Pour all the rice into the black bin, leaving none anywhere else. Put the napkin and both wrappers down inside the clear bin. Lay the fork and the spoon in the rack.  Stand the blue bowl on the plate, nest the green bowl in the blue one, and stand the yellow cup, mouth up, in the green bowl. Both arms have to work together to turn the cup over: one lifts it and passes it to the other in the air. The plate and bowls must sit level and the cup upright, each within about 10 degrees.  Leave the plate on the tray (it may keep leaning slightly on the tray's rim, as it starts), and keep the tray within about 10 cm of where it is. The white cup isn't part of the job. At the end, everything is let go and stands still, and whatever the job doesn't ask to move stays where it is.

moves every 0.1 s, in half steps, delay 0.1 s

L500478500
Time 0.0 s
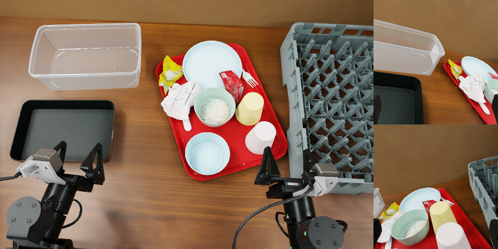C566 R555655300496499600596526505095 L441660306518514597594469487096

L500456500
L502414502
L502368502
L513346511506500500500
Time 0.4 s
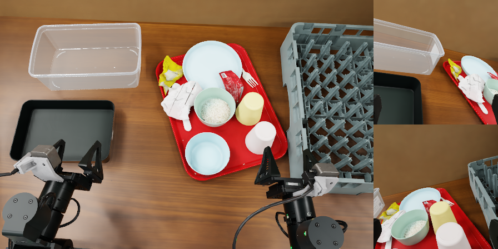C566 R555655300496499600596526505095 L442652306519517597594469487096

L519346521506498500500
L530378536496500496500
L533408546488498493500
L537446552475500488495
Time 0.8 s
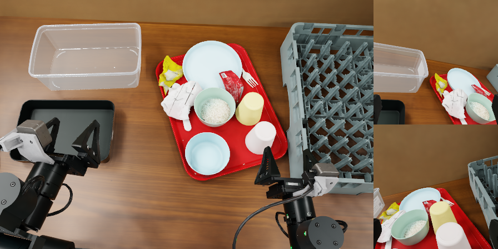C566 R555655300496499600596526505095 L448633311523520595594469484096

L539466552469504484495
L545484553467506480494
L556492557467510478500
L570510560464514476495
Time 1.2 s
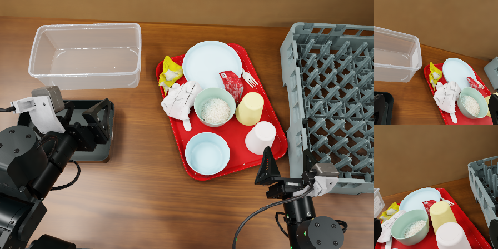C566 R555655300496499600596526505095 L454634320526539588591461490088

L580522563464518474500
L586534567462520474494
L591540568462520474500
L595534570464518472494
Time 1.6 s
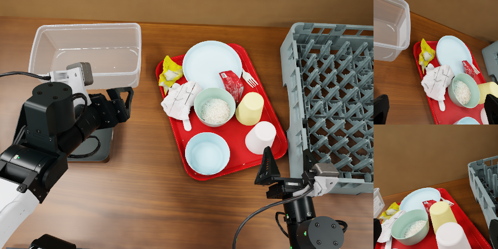C566 R555655300496499600596526505095 L465647332536558573587451496081

L597534572464518472500
L597536574464518472495
L599538574462520472500
L600542568460520472495
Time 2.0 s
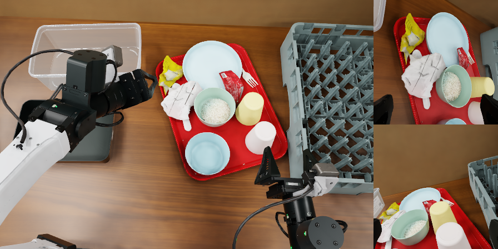C566 R555655300496499600596526505095 L478658345547568556582442503075

L604542566462520472500
L606542563462520472495
L608542561460520472500
L612546559466516474500
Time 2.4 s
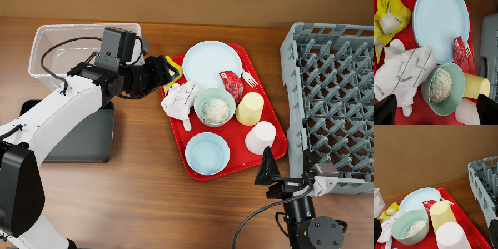C566 R555655300496499600596526505095 L492670356558574534576436511069

L614546559475514478500
L618550555483510483500
L620554555491506489500
L613554547496504492500
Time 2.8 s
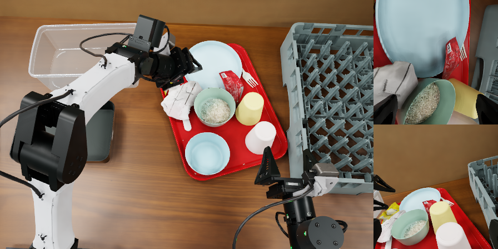C566 R555655300496499600596526505095 L509681366564573523572432515069

L605550543498502494500
L581534537
L556522531
L531510520
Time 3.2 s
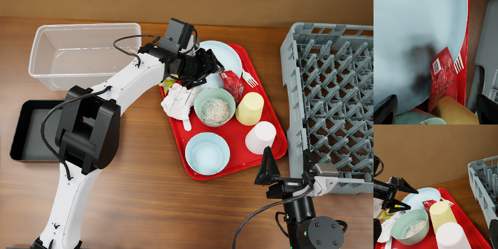C566 R555655300496499600596526505095 L522688370567572520570430514069

L517502515
L511502509
L510504507
L510506505
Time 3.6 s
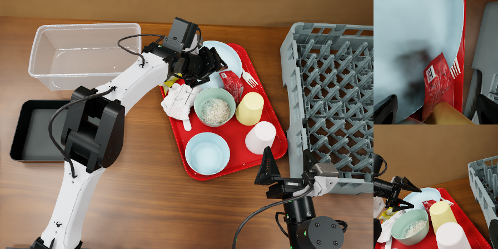C566 R555655300496499600596526505095 L523688372567571521570430515069

L510506505
L510506503
L508504501
L504502500
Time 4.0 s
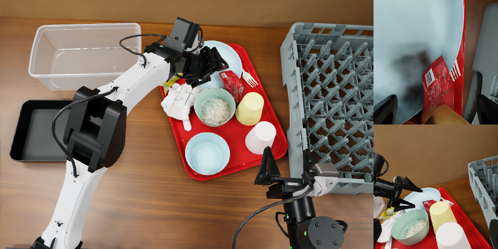C566 R555655300496499600596526505095 L525689372567571522570430515069

hold
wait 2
L508508503
L516518505
L522526505
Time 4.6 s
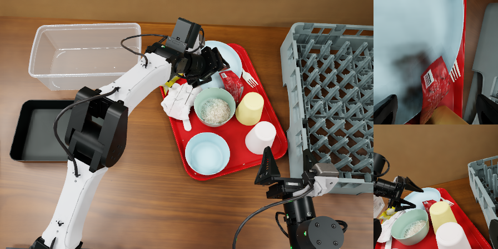C566 R555655300496499600596526505095 L525690373566571522570430515069

L526532502
L524520504
L521506509
L523496513
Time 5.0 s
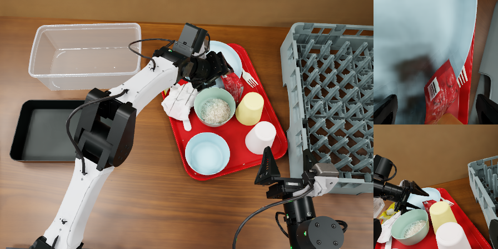C566 R555655300496499600596526505095 L529695373566572521570431515069

L527494514
L529498510
L527504508
L516506505
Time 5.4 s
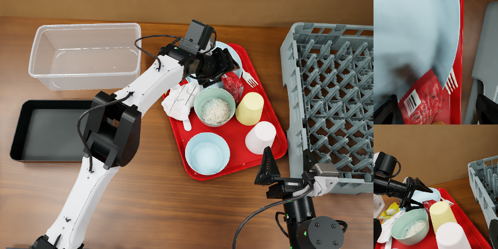C566 R555655300496499600596526505095 L534693375567571521570430515069

L508504503
hold
hold
hold
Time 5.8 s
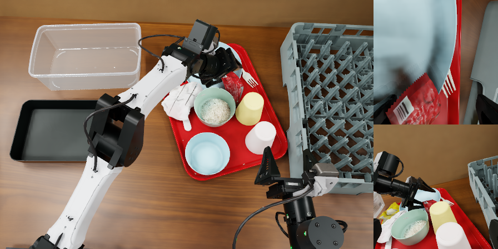C566 R555655300496499600596526505095 L535693376567571522570430515069

hold
hold
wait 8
L500500500500500500495
L500500500500500500495
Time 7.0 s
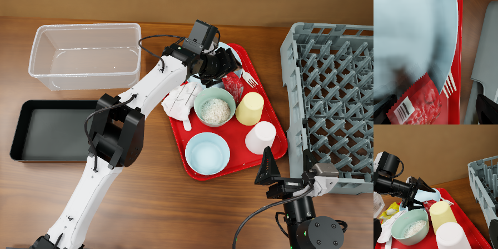C566 R555655300496499600596526505095 L535694375567571521570430515066

L500498500500500500490
L500500500500500500490
L500500500500500500490
L500500500500500500490
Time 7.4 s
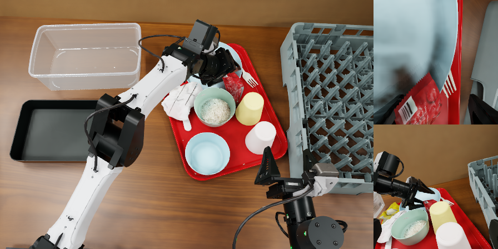C566 R555655300496499600596526505095 L535694375567571521570430515053

L500500500500500500490
L500500500500500500490
L500500500500500500490
L500500500500500500490
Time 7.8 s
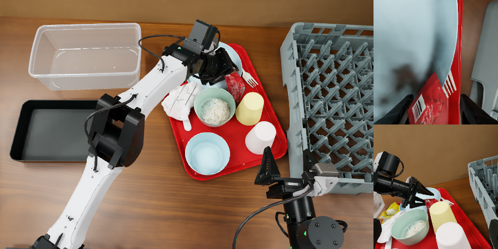C566 R555655300496499600596526505095 L535694375567571521570430515037

L500500500500500500490
L500500500500500500490
L500500500500500500490
L500500500502500500490
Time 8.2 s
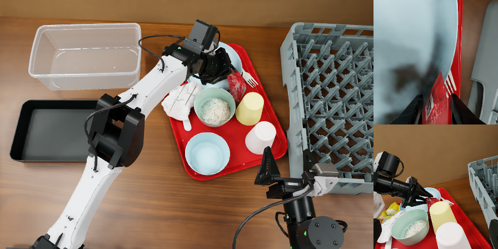C566 R555655300496499600596526505095 L535694375567571521570430515021

L500500500500500500490
L500500500500500500492
L498500500500500500493
L498500500500500500495
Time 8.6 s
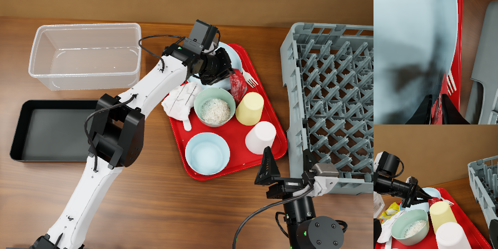C566 R555655300496499600596526505095 L535694375567571521570430515007

L500500500500500500495
L498502498
L496502498
L496504498
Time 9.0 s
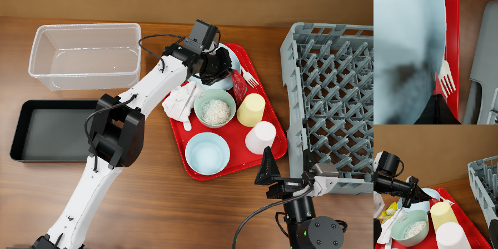C566 R555655300496499600596526505095 L535693376567571522570430514002

L496504498
L496504498
L494492506502500498500
L493482514504500496500
L491470521508500496500
L492458525512500493500
L494430524515500489500
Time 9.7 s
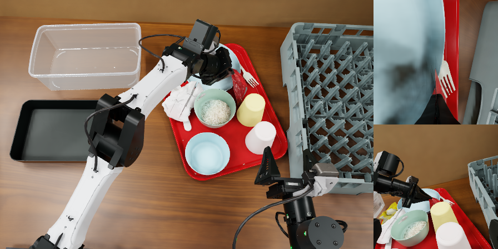C566 R555655300496499600596526505095 L535693376567571522570430514001

L492406525519500487500
L489390521521500485500
L491374517521500485500
L493386514519500487500
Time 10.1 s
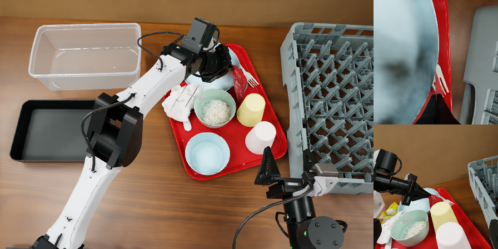C566 R555655300496499600596526505095 L535688378569567526567427511001

L495408512515502489500
L493436508509502491500
L493450508508502494500
L493452508508502494500
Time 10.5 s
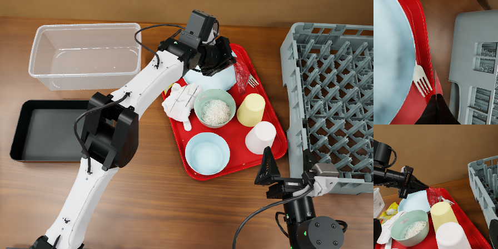C566 R555655300496499600596526505095 L535682378571565528566425508001

L493450508508502494500
L494452506508502494500
L496456504508502494500
L500468500506502496500
L502488498
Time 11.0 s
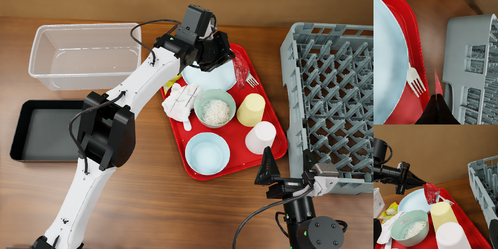C566 R555655300496499600596526505095 L534675380573561531563423505001

L502510498
L500518498
L500518498
L502516500
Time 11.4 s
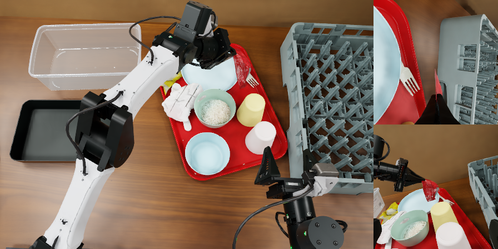C566 R555655300496499600596526505095 L534675379573561530563423505001

L502510500
L502508500
L502508502
L502508500
L502508502
L502508500
L502506502
L500506502
L500506502
L500506502
L500506502
L500506502
L500504502
hold
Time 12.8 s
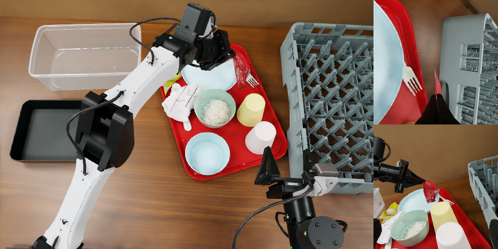C566 R555655300496499600596526505095 L534676379573562530563423506001

hold
L500496502
hold
hold
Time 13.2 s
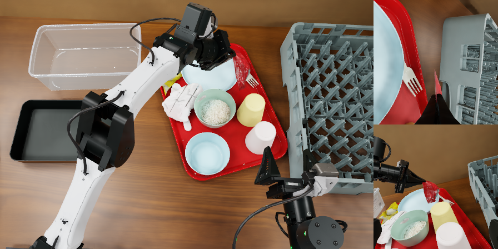C566 R555655300496499600596526505095 L534676379573562530563423505001

hold
L482486503
L466472506498496500500
L425462513498486502500
L387446519498476504500
L359434523498470504500
L349420528502466504500
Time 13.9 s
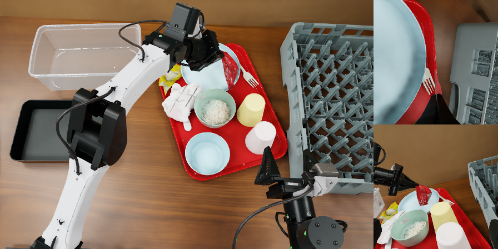C566 R555655300496499600596526505095 L520677382568566532565426515001

L347426524502464504500
L351442517500464504500
L351454515498466504500
L351460515498466506500
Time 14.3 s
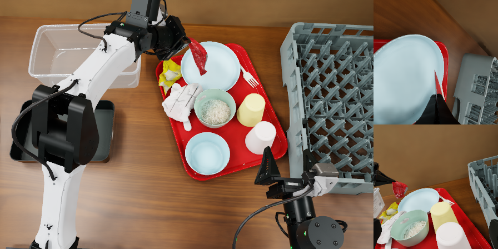C566 R555655300496499600596526505095 L496669387559567544563427527001

L351458513498466506500
L350458510496466506500
L352456507496466506500
L352456509496466506500
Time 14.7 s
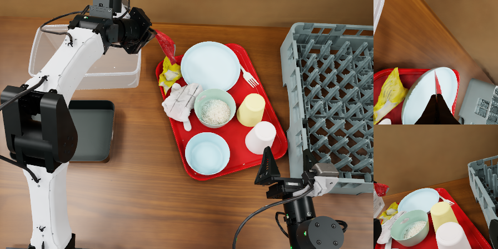C566 R555655300496499600596526505095 L472667392549571551560430540001

L352460511498464506500
L353454515503462508500
L353460519503460508500
L353470519503458510500
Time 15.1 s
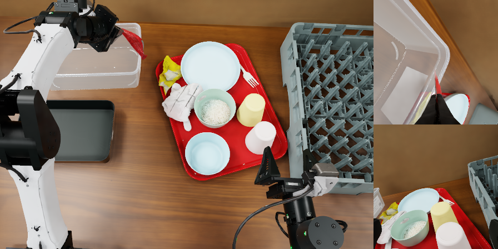C566 R555655300496499600596526505095 L448668395536575556554435553001

L369510518495466508500
L383554513484476505500
L422596507480486503500
L454624499480492501500
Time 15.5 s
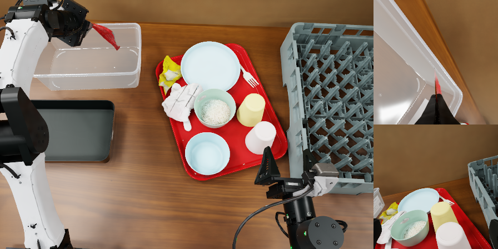C566 R555655300496499600596526505095 L428672398525578557546438564001

L482616493486498503500
L495604490492500503500
L499592484492500503500
L499584480490500501500
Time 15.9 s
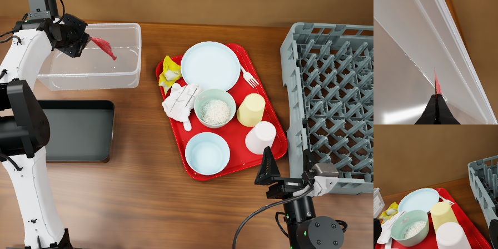C566 R555655300496499600596526505095 L425686400524579556546439565001

L499560480490500501500
L499540482492500503500
L499528484492500503500
L499526484494500502500
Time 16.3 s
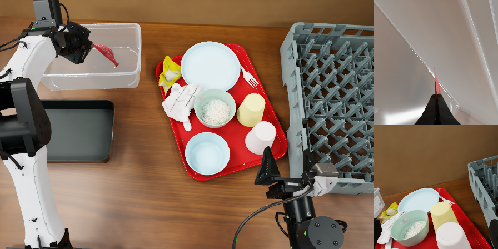C566 R555655300496499600596526505095 L426690399524580555546440566001

L499526484494500502500
L499526482492500503500
L497518486494500502500
L497508492
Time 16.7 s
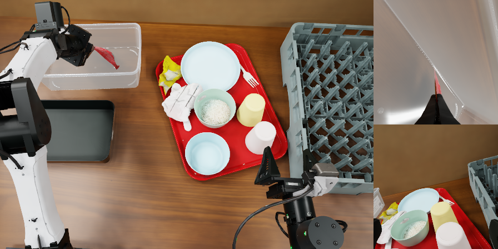C566 R555655300496499600596526505095 L425693398524581554546442567001

L500506494
hold
hold
hold
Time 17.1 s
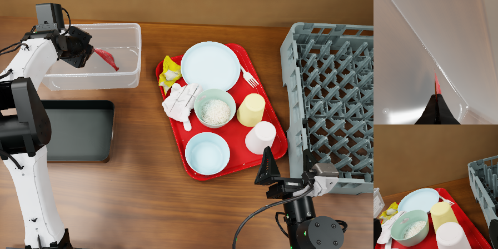C566 R555655300496499600596526505095 L425694397523582553546443568001

L500498500500500498525
L500498500500500498525
L502498500500500498515
hold
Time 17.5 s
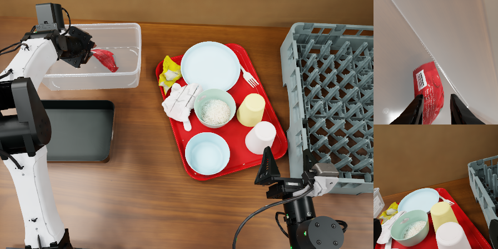C566 R555655300496499600596526505095 L425694397523582553546443568025

hold
hold
L494480500
L486462499
L482422501
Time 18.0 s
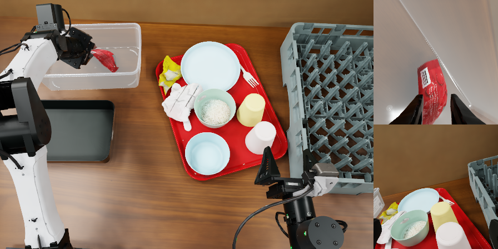C566 R555655300496499600596526505095 L426696395524584549546446570025

L475378510510500501500
L475350514516500501500
L481336515522502503500
L489350515524502502500
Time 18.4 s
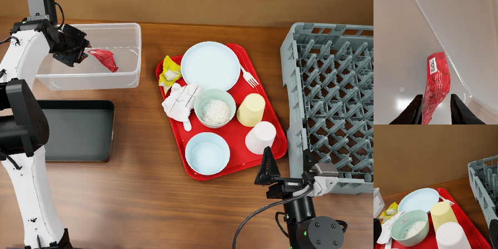C566 R555655300496499600596526505095 L423686393523586545545450574025

L493368514522502501500
L495400512518502501500
L495424512516502501500
L495436512516502501500
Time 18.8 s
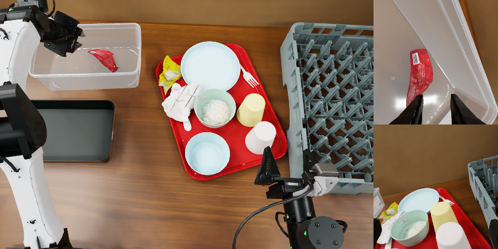C566 R555655300496499600596526505095 L422678393523585547546448572025

L495438512516502501500
L495438512516502499500
L495438512516502499500
L497440510514500499500
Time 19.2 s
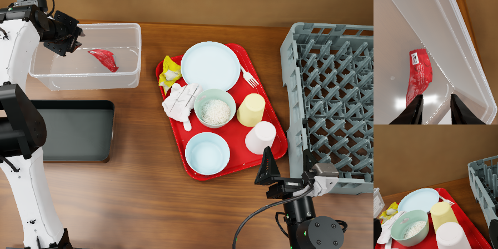C566 R555655300496499600596526505095 L422676394524584548546447571025

L499452508512500501500
L500472506508500499500
L500496502
L502510502
